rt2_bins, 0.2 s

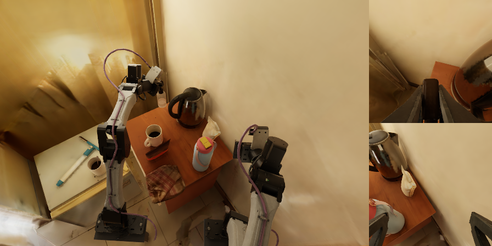R 273 -267 309, 82 3 -57, 2 -100 -2, 90. L 630 120 225, 65 -55 -52, -64 -77 2, 15. Camera -96 -27 1000, 54 1 -84, 5 -100 2

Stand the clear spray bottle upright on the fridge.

0 128 128 128 128 128 128 0 124 148 129 129 127 130 255
